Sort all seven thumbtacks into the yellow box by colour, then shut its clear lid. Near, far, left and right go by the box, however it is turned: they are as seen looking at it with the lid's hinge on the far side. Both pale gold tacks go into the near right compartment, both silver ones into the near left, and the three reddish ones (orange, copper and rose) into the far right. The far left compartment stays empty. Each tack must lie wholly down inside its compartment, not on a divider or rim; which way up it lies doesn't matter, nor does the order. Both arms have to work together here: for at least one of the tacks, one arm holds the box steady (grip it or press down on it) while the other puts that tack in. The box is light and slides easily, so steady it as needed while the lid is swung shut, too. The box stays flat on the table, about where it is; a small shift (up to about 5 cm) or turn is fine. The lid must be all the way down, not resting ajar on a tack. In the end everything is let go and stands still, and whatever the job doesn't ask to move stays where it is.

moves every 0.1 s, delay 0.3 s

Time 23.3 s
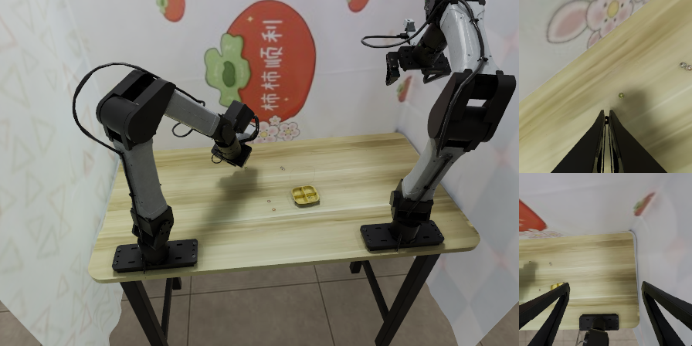C541 R593604462496589546600500509098 L479667459507582556587523456008

L530488472500509508492
L523489481501505505492
L522493482501505505492
L522497478499505507492
L529499471498508509492
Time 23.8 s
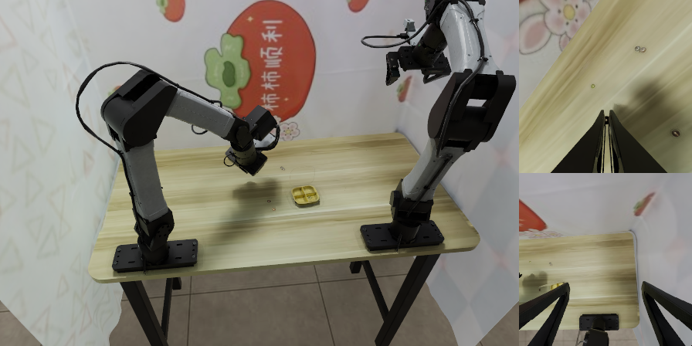C541 R593604462496589546600500509098 L490665449506585552576530442008

L523497480500505506492
L523497481501505505492
L524497478500506507492
L530498472499508508492
L523498480500505505492
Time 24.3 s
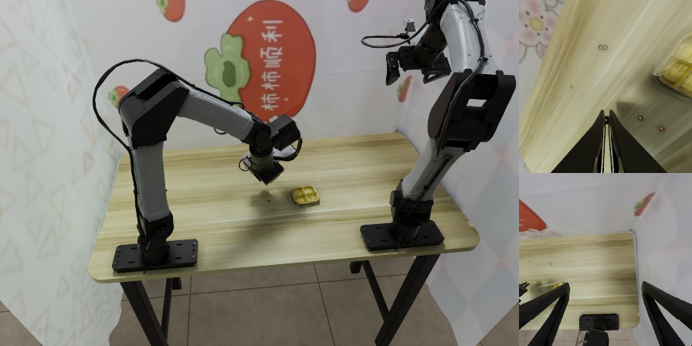C541 R593604462496589546600500509098 L500665439503588548564535432008

L524497483500505505492
L527497482499506507492
L535499476498509508492
L527499482500507505492
L529500489499507506492
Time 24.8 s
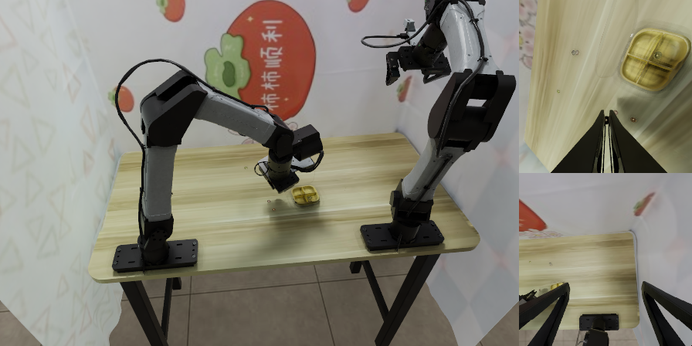C541 R593604462496589546600500509098 L509666430498590543552538423008

L533500495498508508492
L531501497498508506492
L527501507499507504492
L522500515499505502492
L521500519499503501492
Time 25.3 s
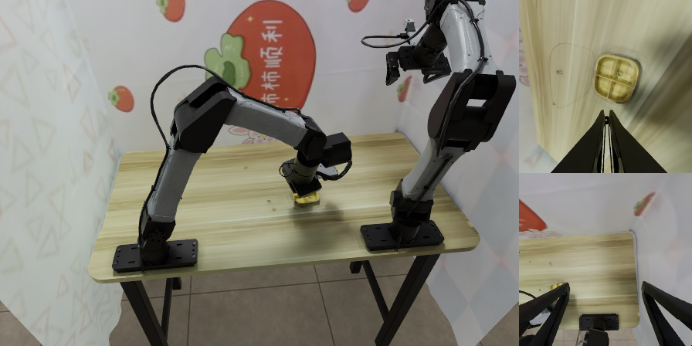C541 R593604462496589546600500509098 L523667426494591541540540417008

L514502519499502502492
L510505516
L508506511
L506507507
L505506505
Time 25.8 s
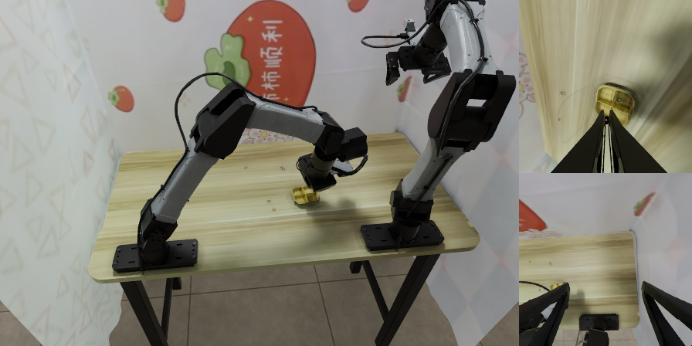C541 R593604462496589546600500509098 L533667432494591540535540415008

L504505505
L503504503
L500505501
L498507499499500503492
L497508498498500503492
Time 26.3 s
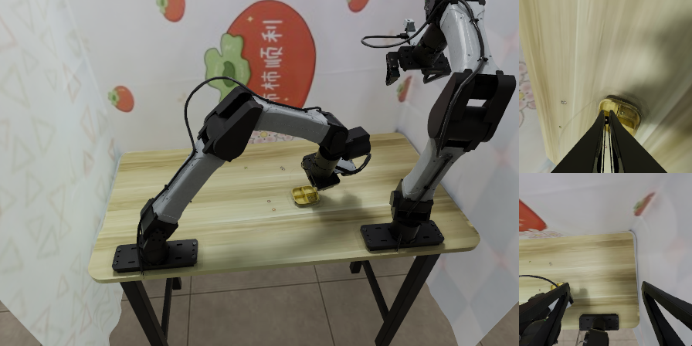C541 R593604462496589546600500509098 L536670435494591540534540415008

L498507499
L498504499
hold
L498501499
L498501499
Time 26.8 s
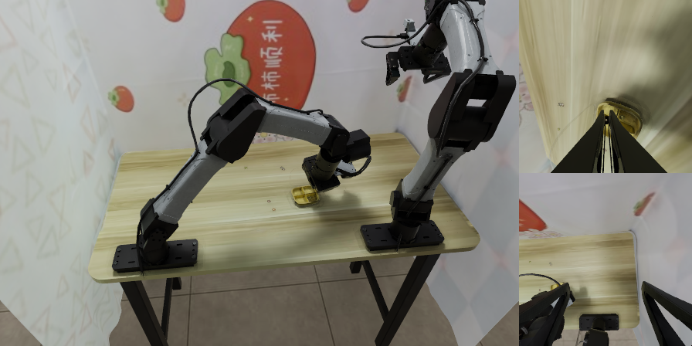C541 R593604462496589546600500509098 L536672435493592540533540414008

L498501499
hold
L496504499499500502492
L494508499499500503492
L495508499
L495507499
L496505499
L496504499
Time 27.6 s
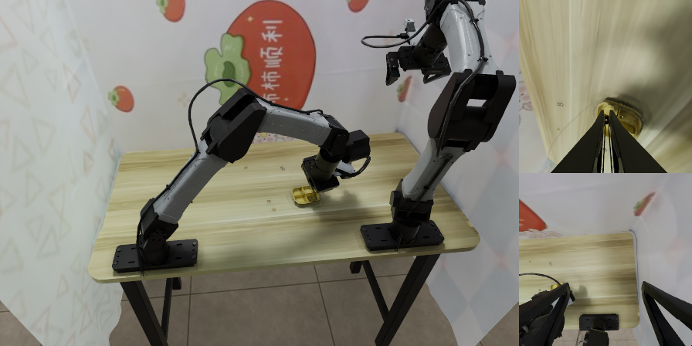C541 R593604462496589546600500509098 L535673435492592539533539414008

L496504499500500502514
L496504499500500502506
L496504499
L497503499
L497503499
L497502499
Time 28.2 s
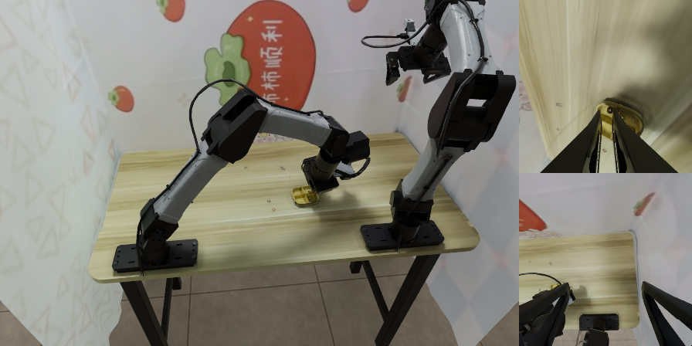C541 R593604462496589546600500509098 L535673435491592539533539414016

L497502499
L499493500501500499500
L502485501502500497500
L503472500503500493500
L504460498504500491500
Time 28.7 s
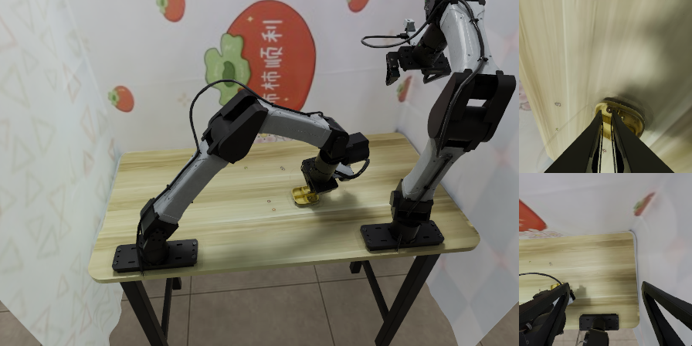C541 R593604462496589546600500509098 L534674435490592538532539414014

L498459491504500491500
L495461486504500491500
L483469480500499492500
L479475475497498492500
L478477474494498491500
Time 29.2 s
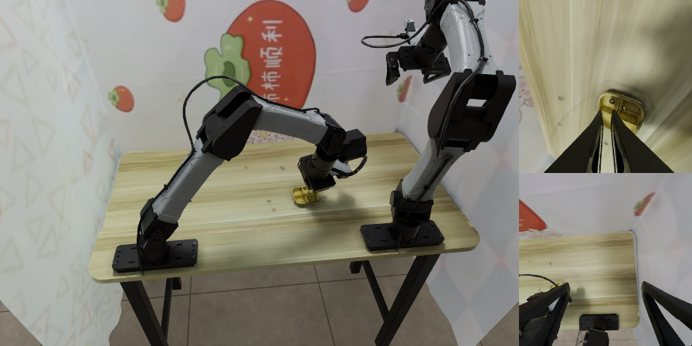C541 R593604462496589546600500509098 L531670434491592539533539414014

L477477480491497489500
L473480486488497488500
L472482491487497489500
L471485505486497490512
L473488512486498490512
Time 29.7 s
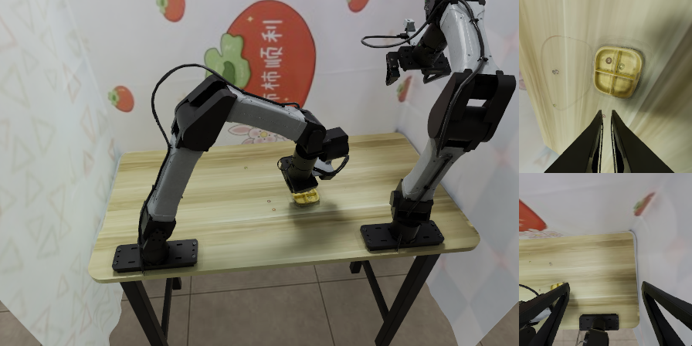C541 R593604462496589546600500509098 L518666426491594532534533412014

L474490515486500490507
L478492520487501491500
L484492524489503491500
L487493527490503491500
L491495531494504492500
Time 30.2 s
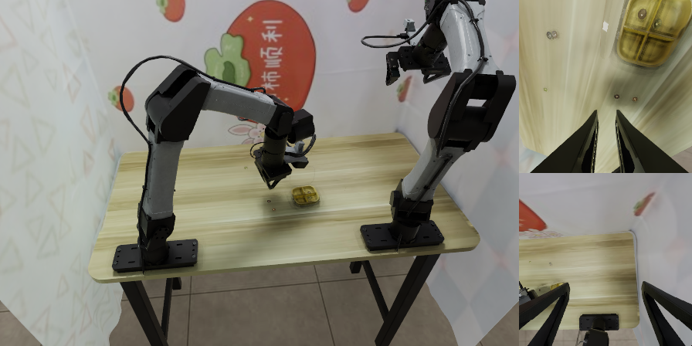C541 R593604462496589546600500509098 L502665431494599514544516412026

L495497537497505493500
L497497539499505494500
L496498541501505494500
L495499539502504494500
L496499535502504494500
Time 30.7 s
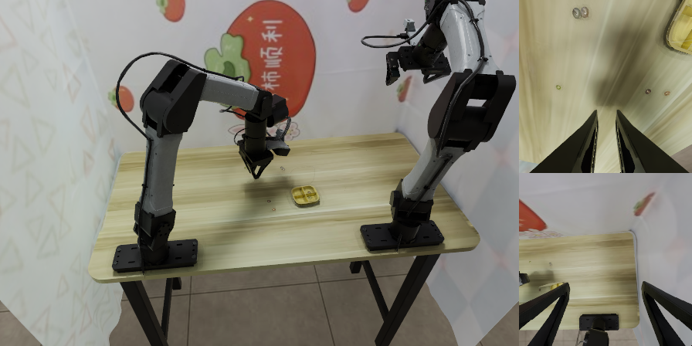C541 R593604462496589546600500509098 L492667444497600503546504411026

L501497528502504494500
L505496525503504494500
L506496523503503494500
L505497522503502494500
L505496521503502494500
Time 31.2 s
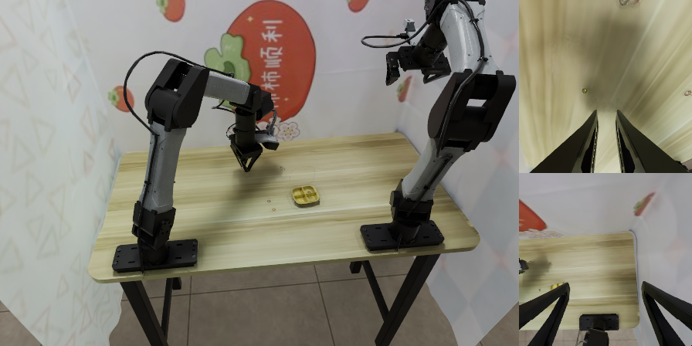C541 R593604462496589546600500509098 L485671455497600500545502410026

L506495519504502494500
L508494519504501494500
L509493516504501494500
L510495514503501495500
L511497513502501495500
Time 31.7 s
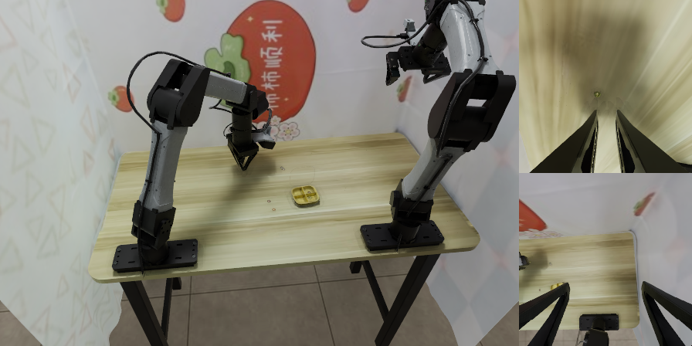C541 R593604462496589546600500509098 L483673460497600500543501410026

L512498512502501495500
L511496511502500495500
L511492511503500495500
L512490512504500494500
L511490512504500494500
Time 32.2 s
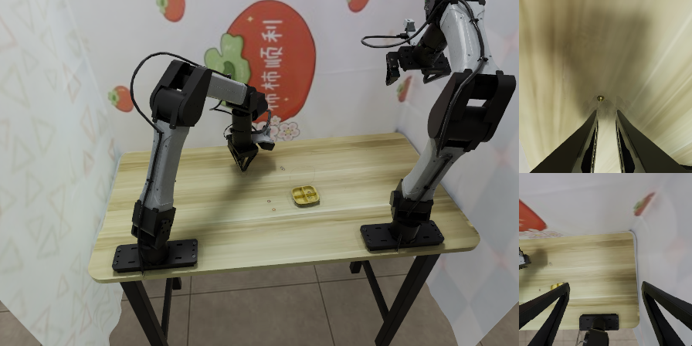C541 R593604462496589546600500509098 L482676461496600499543501410026

L511490511503500494500
L511490511503500494500
L509492509503500495500
L506496505502501497500
L503497502
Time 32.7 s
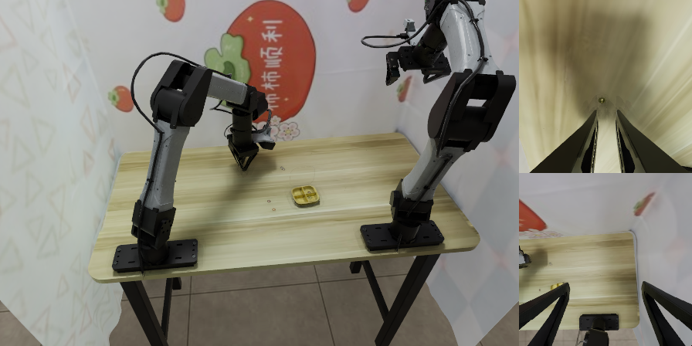C541 R593604462496589546600500509098 L483675462498600500543501410026

L502497501
L501498501
L500498501
L500498501
L500498501
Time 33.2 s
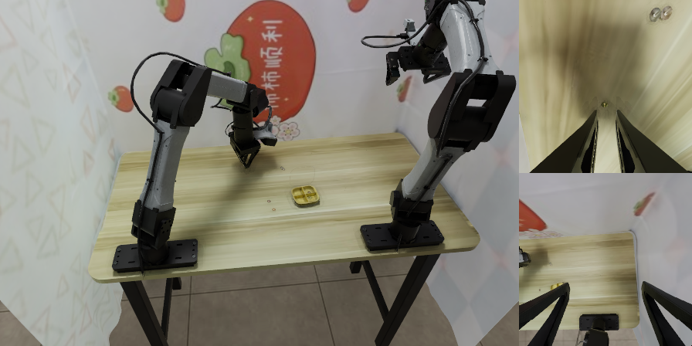C541 R593604462496589546600500509098 L485674463501600501542501409026

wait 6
L501503503500499501500
L503508506499499501500
L502509505
L499513500497499502500
L497514496496499503500
L497512496497499502500
L497511497497499502500
L497511496497499502500
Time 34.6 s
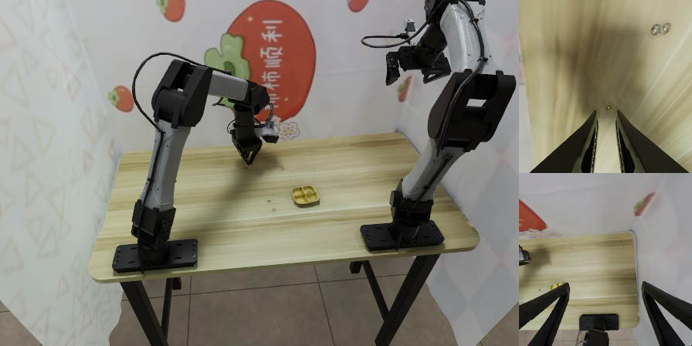C541 R593604462496589546600500509098 L487673466503600503542502409026

L497514495496500503500
L496515495496500503500
L497513496496500503500
L497510496497500502500
L498505498498500501474
